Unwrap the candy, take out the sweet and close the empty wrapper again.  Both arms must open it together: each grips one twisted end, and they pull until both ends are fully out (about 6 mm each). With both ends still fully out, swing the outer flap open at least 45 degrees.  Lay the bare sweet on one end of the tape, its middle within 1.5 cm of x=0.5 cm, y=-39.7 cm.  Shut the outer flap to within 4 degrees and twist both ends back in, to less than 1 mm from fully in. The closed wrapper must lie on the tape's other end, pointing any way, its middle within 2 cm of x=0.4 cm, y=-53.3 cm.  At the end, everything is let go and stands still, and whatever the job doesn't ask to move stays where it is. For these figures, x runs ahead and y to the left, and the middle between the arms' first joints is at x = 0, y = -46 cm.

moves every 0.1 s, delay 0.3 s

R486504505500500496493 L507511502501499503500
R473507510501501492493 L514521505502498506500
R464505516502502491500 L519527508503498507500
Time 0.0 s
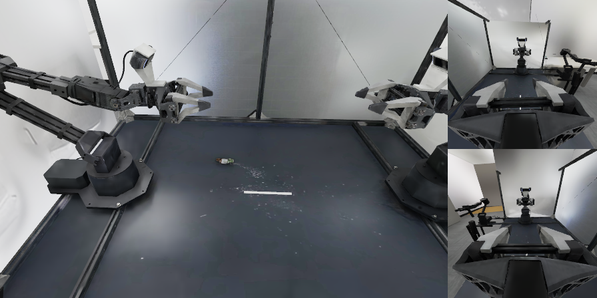C538 R577559367400493503503502600062 L494562375600498498498496400062

R473499512501501495500 L513519507502498505500
R473501513501501496495 L511519510504498505492
R470504514502501496495 L512521512505498505492
R466508517502501494500 L514526516505497506500
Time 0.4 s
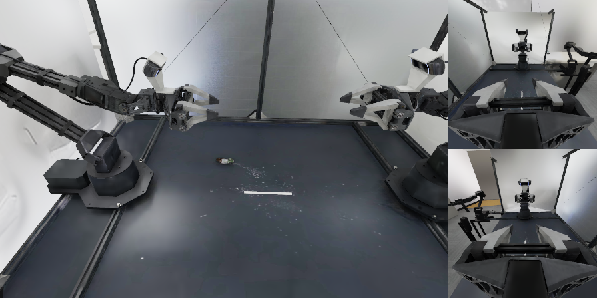C538 R569563370400504503503502600056 L498569376600506500500499400062

R475503514501501497500 L510518512504497504500
R476504514501501497495 L507517513504498504500
R473508515501501497495 L506520517505498504500
R469512518501502496500 L507524523506497505500
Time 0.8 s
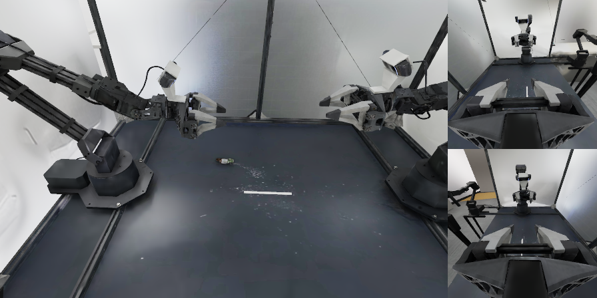C538 R559568375401513504504500600051 L502578381599513503503504400055

R477506515 L505516516504498504500
R478506515501501498500 L502516515503499504493
R476511516500501497500 L501520517503499505493
R473516519500501496500 L501523524504498505500
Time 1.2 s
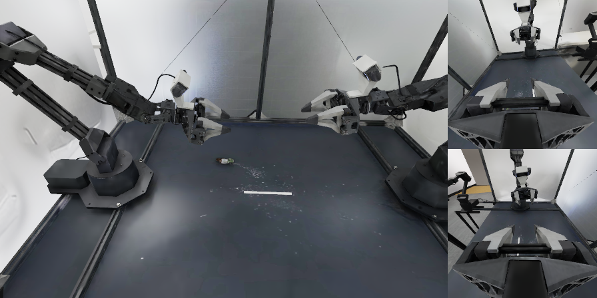C538 R550575379402521505505499600047 L505586386598520507505511401055

R480509515 L500516517503499504500
R480509515500501499493 L498516516502499504500
R478512516500501498493 L496520517502500505500
R475517519500502497495 L494524521501499505500
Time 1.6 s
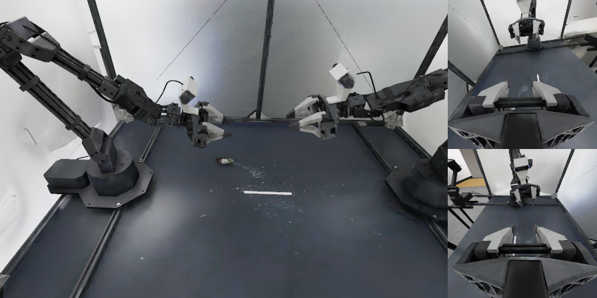C538 R542583384404528506505498600047 L505593393596527509505516401048

R481507515 L494517517501499504500
R482509515500501499500 L493517514500500504492
R479513517500501498500 L490520514499501505492
R477518519500501497500 L487525518498501506500
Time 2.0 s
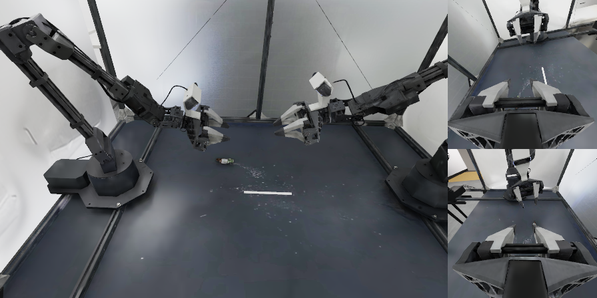C538 R536592389406534507506498600039 L504601399594533510504519402048

R483509515 L490517514499500504500
R483510515499501499494 L488517510497501504500
R481514516499501499494 L485520508495502505500
R478519519499501498500 L481524512495502506500
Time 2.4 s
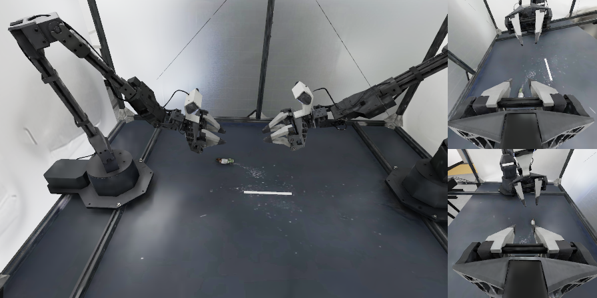C538 R529601393409540507506498600039 L501609404591540509501519402041

R484510515 L486516510497501504500
R484510514499501500500 L484516505495501503491
R481513516499501499500 L482517502492503503491
R480516517499501499500 L479519503491502503495
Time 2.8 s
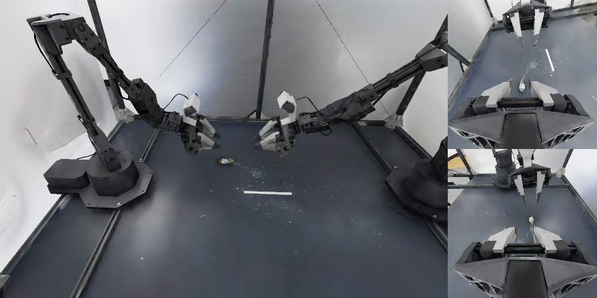C538 R524611398411545506506499600034 L496617408588547505498515401041

R484509515 L483514503493501502500
R487506512500501501500 L491512500495501501500
R487503509 L497512498497501500500
R488501508 L499511498498500500500
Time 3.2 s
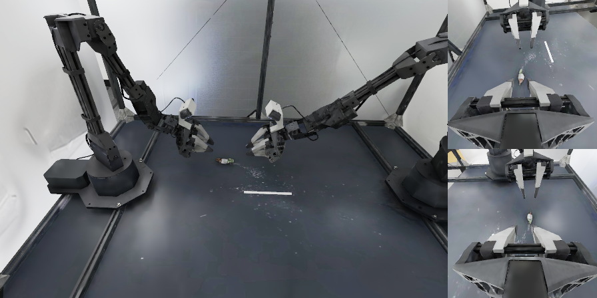C538 R519621401414550505506501600034 L490624409586551499495506400032

R489498508501502503500 L500508500
R490495507501501503500 L500506500
R491493507501501503500 L500504501499500499500
R492492507501501503500 L500502501
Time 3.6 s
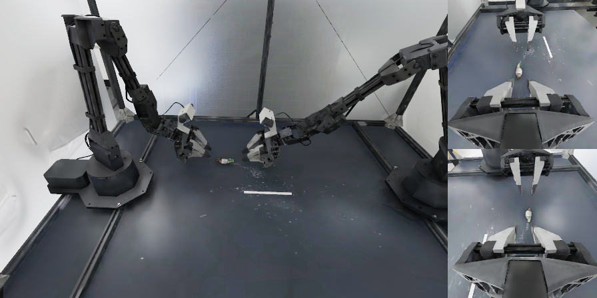C538 R517629403415552505507501600034 L489629408585552495493502400032

R491490506501501504500 L501501502
R490489505501500504500 L501501503
R491490506501501504500 L502501503
R492487506501501504500 L502499503
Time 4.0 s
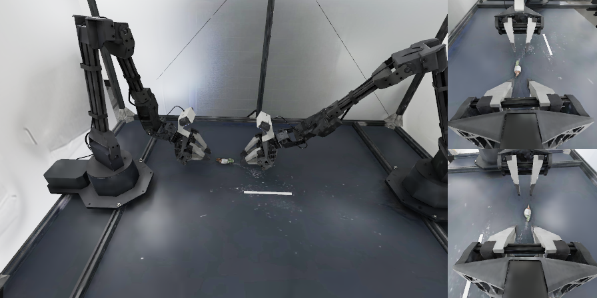C538 R516632404415553505507502600034 L488632408585553494493499400032

R494485505501501504500 L502497503
R493482505501500504500 L502495504
R494483505501500504500 L502495503
R494483505501501504500 L502495503
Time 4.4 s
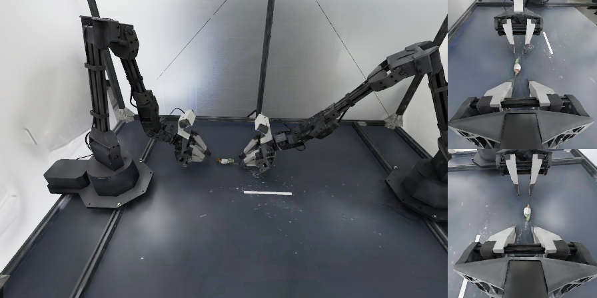C538 R515634404415553505508502600034 L488634407585553494493499400032

R495483505501501504500 L502495503
R495483504501501503500 L502495503
R496486504501500503500 L501496502
R496487502 L500497502
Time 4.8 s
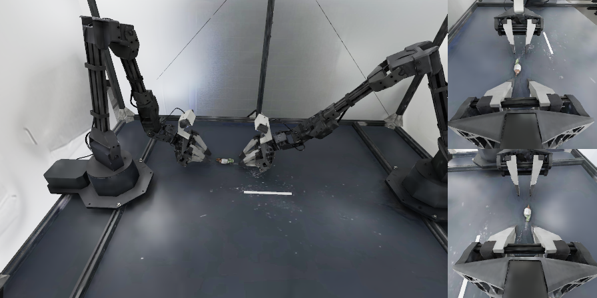C538 R514634404415553505507502600034 L488634408585553494493499400032

R498491502 L500498501
R499494500
R499497499
hold
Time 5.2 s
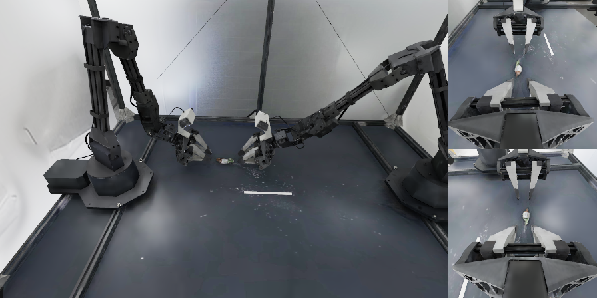C538 R514631405414551506507501600034 L489633408585552494493500400032

hold
hold
R496506502500501500490 L506504501499501500493
R493510503500502500490 L510506503499502500493
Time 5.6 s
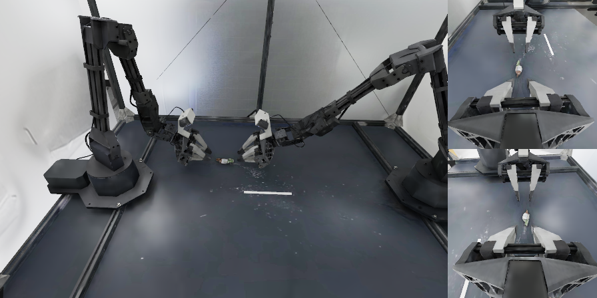C538 R513630405414550506507501600034 L489633408585552495493500400032

R493514504500503499494 L512508504
R495521501500502497500 L511508502498503501500
R496522499500501497500 L510508501499502501500
R498520496 L506507499
R498519495499499497500 L505506498
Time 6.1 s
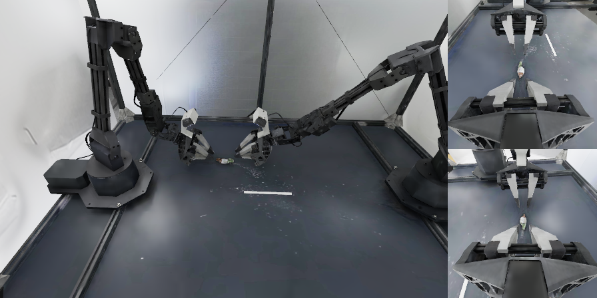C538 R511629408413548509511501599024 L492634410586551494492501400026

R497519495499499497500 L506507497
R495519495500499497500 L507508497
R495518494500499497500 L507507497
R498517494 L504506497
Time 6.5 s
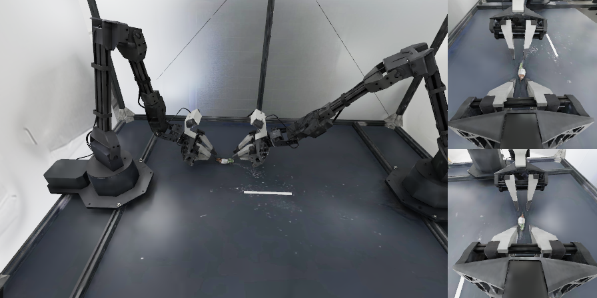C538 R509631409413548510512501599024 L494635411586551493491500400026

R500515494500498497500 L502504498
R501515494500498497500 L501503498
R502514495 L501502499
R502515495 L500503498
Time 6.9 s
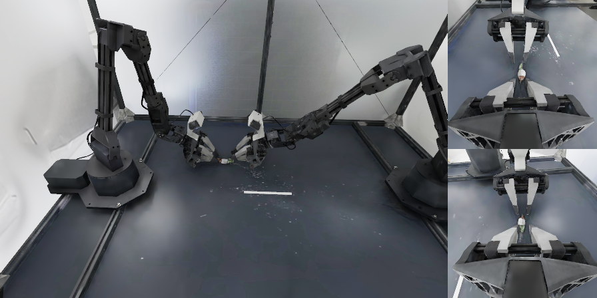C538 R508632409413548510513501599024 L495637410585552493491500400026

R503515495499500497500 L501502498
R501511496 L500503498
R500506496
R501504498
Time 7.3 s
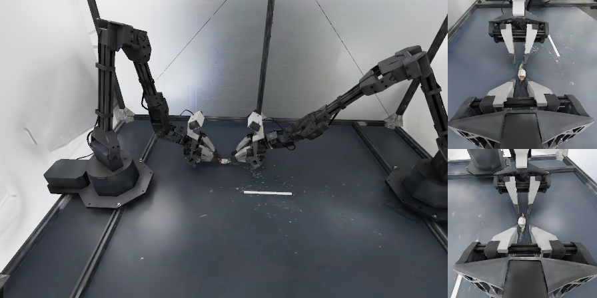C538 R508634409413549510512501599024 L496637410585552493491500400026

hold
hold
hold
hold
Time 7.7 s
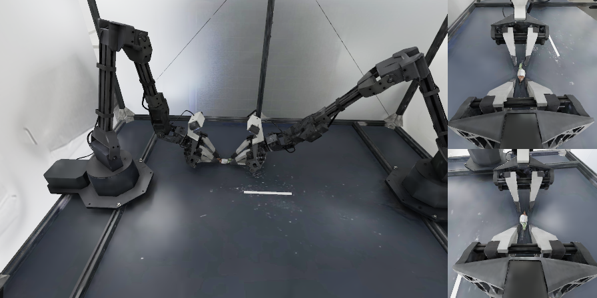C538 R508636407414550509512501599024 L496637410585552492491500400026

hold
R500501500
R500502499
R501501500500500500476 L500500499500501500475
R501500499500500500476 L500500500500501500475
R501501499500500500488 L500500500499500500489
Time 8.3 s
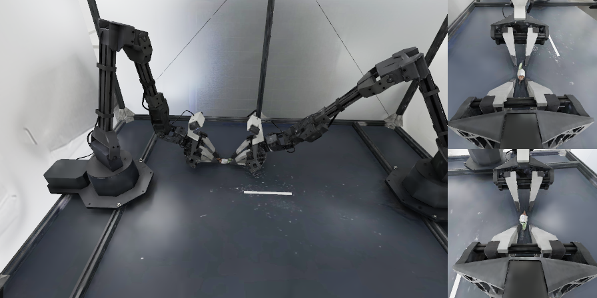C538 R508636408414550509511501599024 L496637410585552492491500400026

R501500499499500500495
R501501499499500500495
R501501499499500500495
R500495500 L500495501
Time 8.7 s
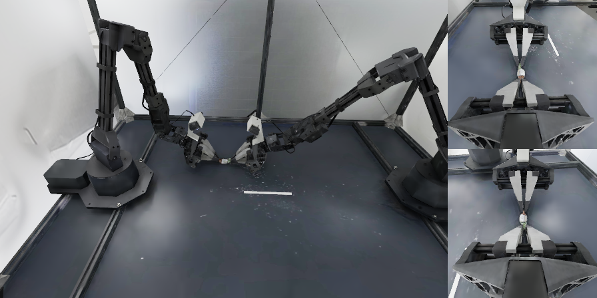C538 R508636408414550510511500599005 L496637410585552491490500401003

R501492499 L500490501
R501490500 L500488501
R502488501 L499487502502500499498
R504490500499500500495 L498489502503499499498
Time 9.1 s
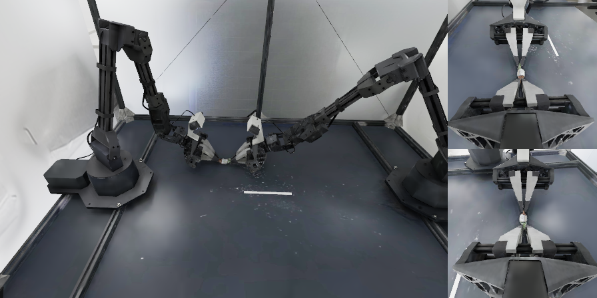C538 R508636407414550509511501599005 L496637409585552490490498401003

R505491500 L497490503503499498498
R505493499499500500495 L496492501503499498498
R506495499498500500495 L494495501503499499498
R506495500 L493496502503499499498
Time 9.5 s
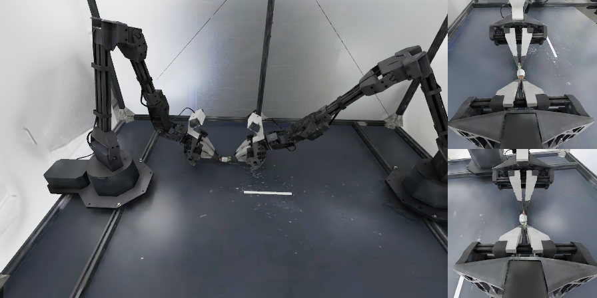C538 R508634408414550509512503599005 L496635410584553491489500401003

R506496499 L493497502
R505497500 L493498502
R505498500499500499495 L493498503
R505498501 L493499502
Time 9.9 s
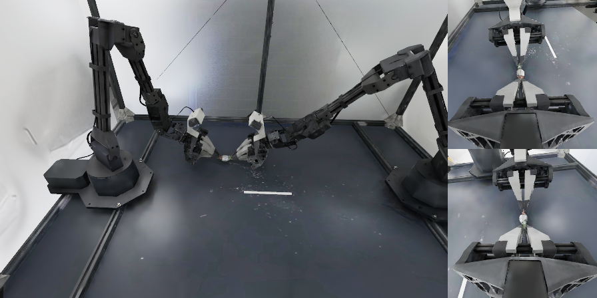C538 R509633407413549508512505599005 L496633409585552491488503401003

R505498501 L493498504501497500498
R504498501 L493499504501497501498
R502499501 L495500503
R499497501 L498500502
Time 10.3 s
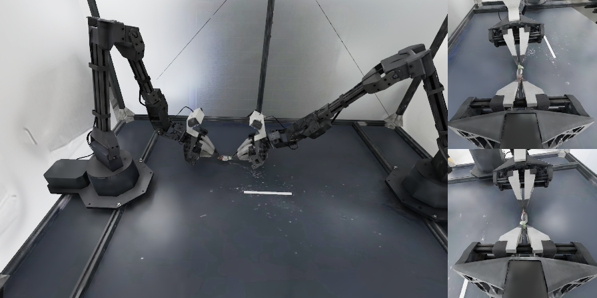C538 R509632407413549507511506599005 L496633409585551491487503401003

R500499500 L498500502
L498501501
L498501501
L498501501
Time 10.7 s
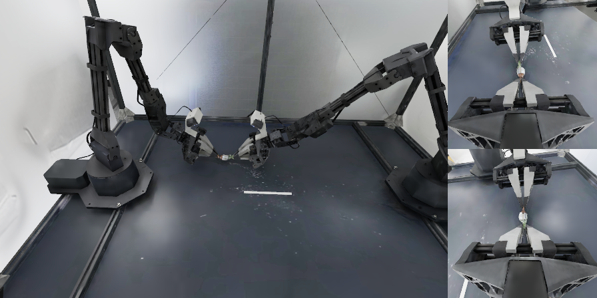C538 R510632407414550507511506599005 L495633410585551492489504401003

L498501501
L498502501
L498502501
L498502501
L498502501
L499501502
L498502501
L498502501
hold
L498501501
L498502501500499500519
L498502500499499500519
L500501499499500500513
R498498500 L503501494
R498498501 L503501494
R498498500 L503501495
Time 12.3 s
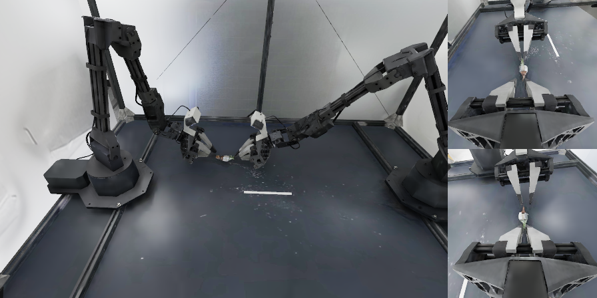C538 R511633407414551507511505599005 L493633412585552495492504400020

R498498500 L502500496
R500496499 L497493498
R502495497501500501495 L491486498
R514492489503500500495 L502483492499500501500
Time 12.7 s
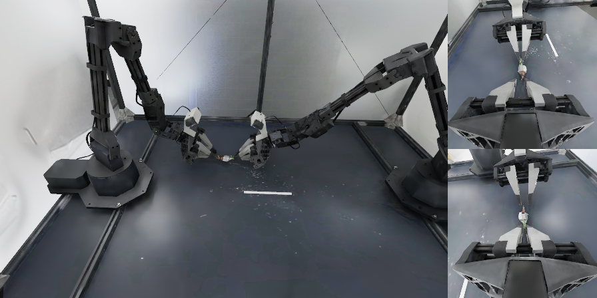C538 R511633407414551507511506599005 L493633411585552494491504401020

R525490481504500500495 L516483485498500501500
R524490479504499500495 L521488481
R525492477 L527489480500500501500
R528495477 L531488483
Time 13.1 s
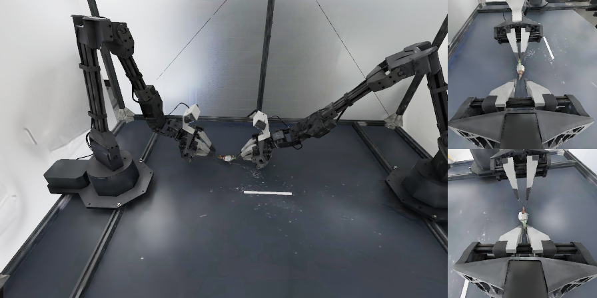C538 R514632406414551509512504599005 L493629408585552492490501400020

R531494476501499500495 L535487481501498500500
R532495475501498500495 L537488481
R532497475 L538488482501497499500
R532499475500497500495 L538489481501497499500
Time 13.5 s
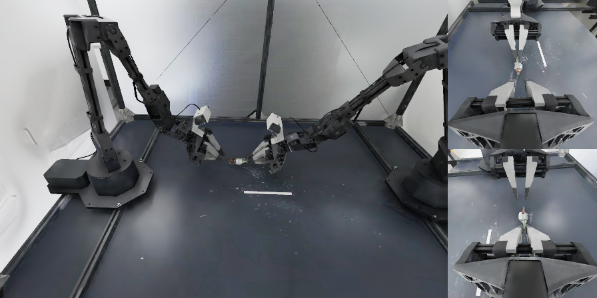C538 R523629398414550509512502599005 L501627399583555490489499401020

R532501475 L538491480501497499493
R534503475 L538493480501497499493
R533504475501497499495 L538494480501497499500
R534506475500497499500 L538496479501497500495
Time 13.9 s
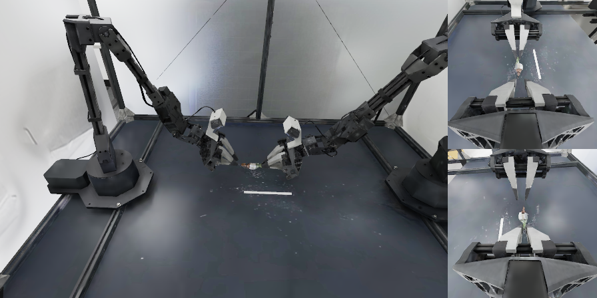C538 R533628390413550508510502599005 L513625391583556492491499400019

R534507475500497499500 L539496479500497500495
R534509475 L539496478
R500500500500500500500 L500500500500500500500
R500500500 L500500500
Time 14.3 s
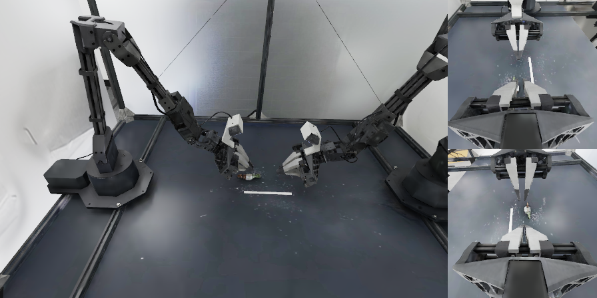C538 R544628382413549506508502600000 L524626383582557495494500400010

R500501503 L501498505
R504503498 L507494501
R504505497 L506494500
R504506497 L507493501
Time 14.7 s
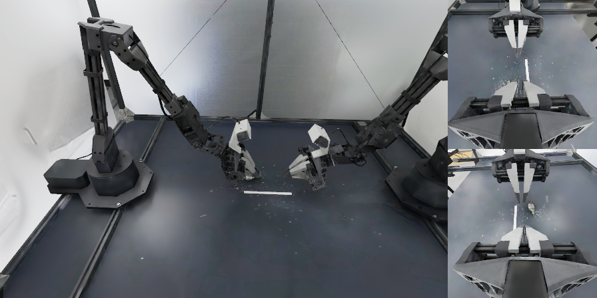C538 R547627379412548506508502600000 L527627380581559495494500400008

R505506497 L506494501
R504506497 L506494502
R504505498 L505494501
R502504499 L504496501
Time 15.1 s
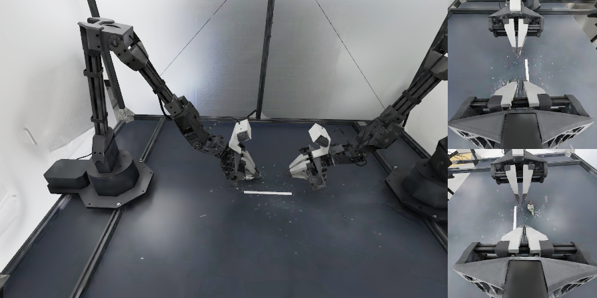C538 R547627379412548506508503600000 L527627380581559495494499400008

R502503499 L502498500
R501503500
R501503500
R501503499
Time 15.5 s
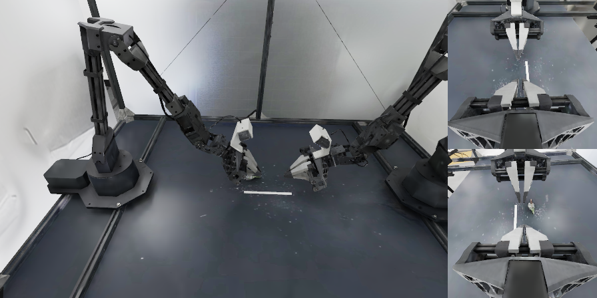C538 R547628379413548506508502600000 L528626380581558495494500400008

R493502506500499499530 L487499506500499498523
R485502510501497499530 L473500513500498497523
R480500516501498499521 L466500516500498497513
R481500518 L466501518501497497500
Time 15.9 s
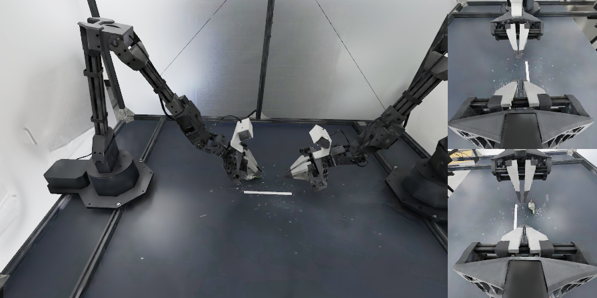C538 R548628378413549505506502600004 L528626380582557495494500400013

R483499515500500500500 L469502515501498498500
R485500512 L473502512500498498500
R486499512500500500500 L476504511
R488498512 L479504509
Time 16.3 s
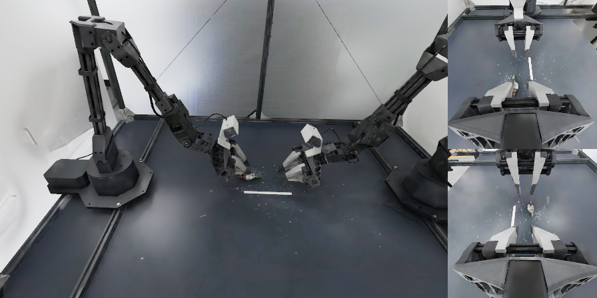C538 R543629381414550502503500600029 L519625384584554497495501400030

R492498509 L485503506
R494499508 L489506504500499500500
R495502507 L491509502
R495502506 L491512502
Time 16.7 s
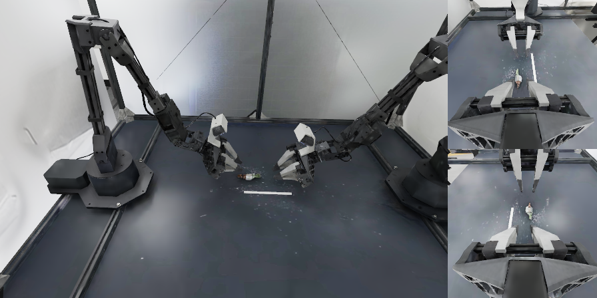C538 R540630383414552501501500600029 L514625387585552498496502400030

R495502507 L490516502
R495502507 L490516503498498502500
R495501507 L490515503499498502500
R495499506 L491512503
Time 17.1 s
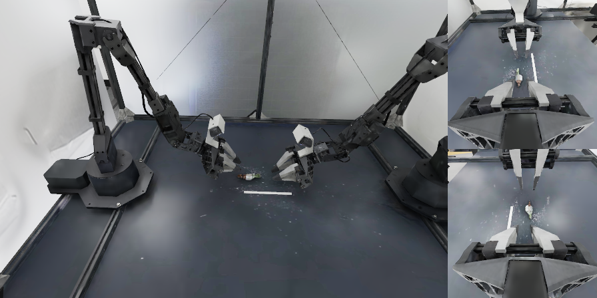C538 R540632383415552500501500600029 L513626387587550498496503400030

R494497507 L491509502499499503500
R495496506 L491508502499499503500
R495495506 L492508502499499502500
R495495506 L492507501498498502500
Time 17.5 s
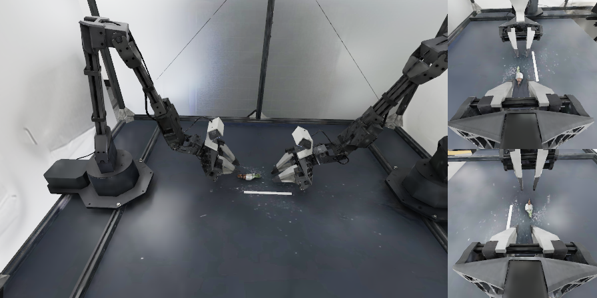C538 R540633383415552501501501600029 L512628388587550498496503400030

R496497505 L492507502498498502500
R498498503 L494505501
R499499501 L496503501
L497503500
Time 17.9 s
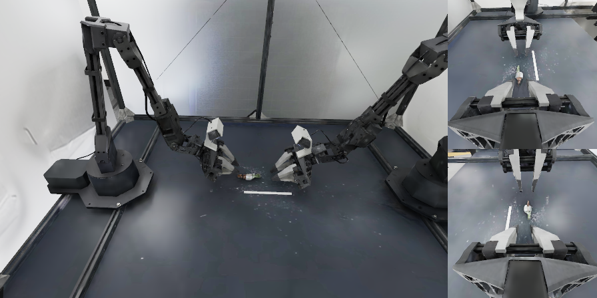C538 R539633384414551501502501600029 L512629388586550498497502400030

L499501500
hold
hold
hold
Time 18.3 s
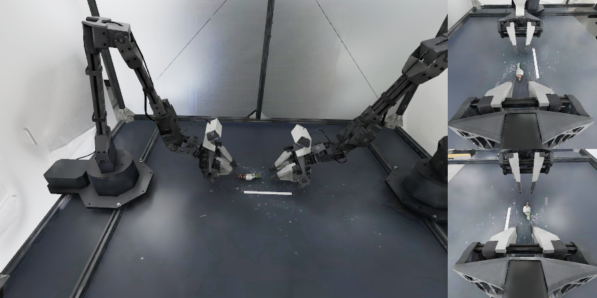C538 R538632385414551502502500600029 L510630388586551499497502400030

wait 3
R493503503500500500495 L502507501500500501494
R488507505500499500495 L504511502500500501494
R486506506 L507511503501499501500
R489506505 L509507505
R490505504 L509505504
R493503502 L508502503
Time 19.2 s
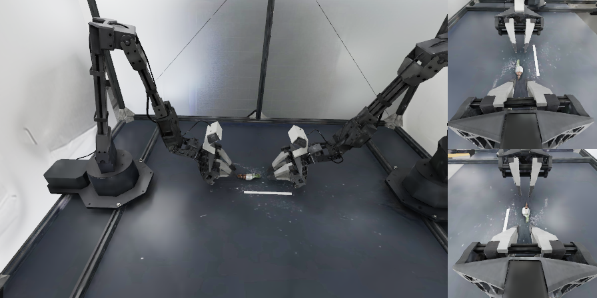C538 R536633386414550502502500600024 L510633388584554499498500400025

R495504501 L509499501
R494503501 L510500502
R493504501498501500500 L511500501
R493504500 L512500500
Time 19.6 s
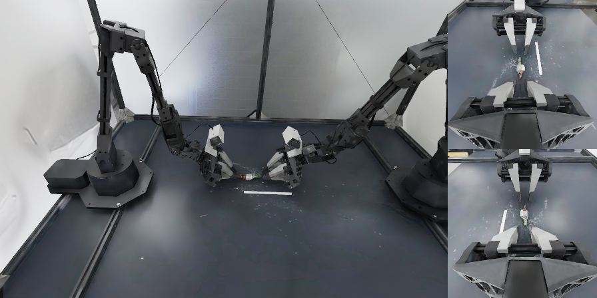C538 R533635387414550501501500600024 L511636389584555500499500400025

R495503499 L510499500
R498501499 L508498499
R498499500 L506497498
L505497498
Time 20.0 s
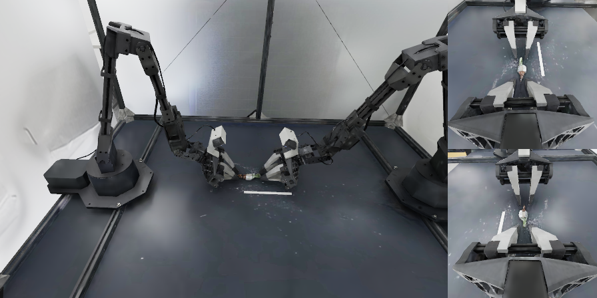C538 R531637388414551501502501600024 L512638390584554500500500400025

L505497498
R500499498 L505497498
L504498498
L503499498
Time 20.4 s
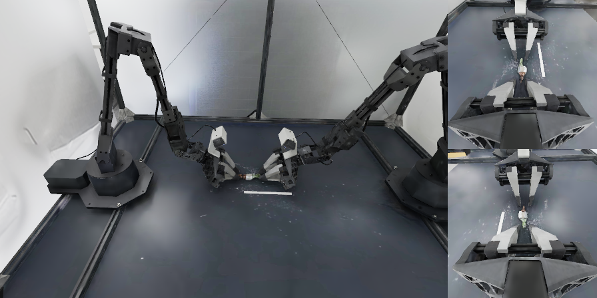C538 R530637388414550502502501600024 L513638390584554500500500400025

R500500498 L502499500
hold
hold
R500499498
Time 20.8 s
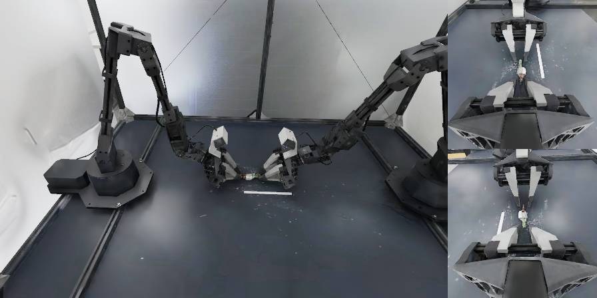C538 R530637388414550502503501600024 L514637390585553500499501400025

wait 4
R499500498 L498499500
R498499497 L497498500
R498499498500499500475 L497498500500500500476
R498499497501499501476 L497499500500500500476
R499499502501500501488 L497499500500500500489
R499499504500501501495 L497499500
R499500503500501501495 L497499499
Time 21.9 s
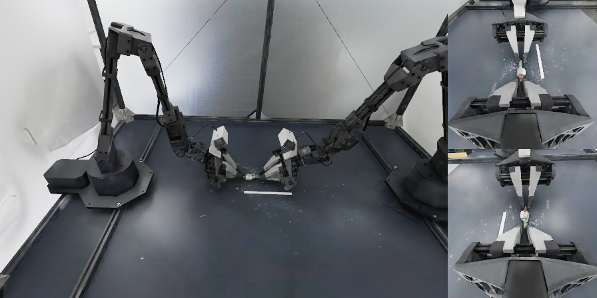C538 R530637387414551500501501600008 L514637389585553500499502400008

R499499504500501501495 L497499499
R500496504 L498494499
R500491504 L498491500
R500490502 L500489500
